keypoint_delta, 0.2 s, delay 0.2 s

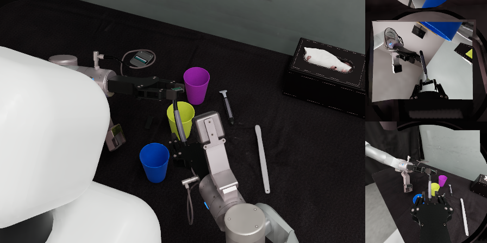R 3 749 527, -35 27 90, 94 2 35, 33. L -19 714 610, 94 -16 -30, 34 53 78, 39. Camera 938, 0 80 60, 100 0 0

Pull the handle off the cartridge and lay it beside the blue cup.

R501498502496499498505499501 L501500500486478471512519531
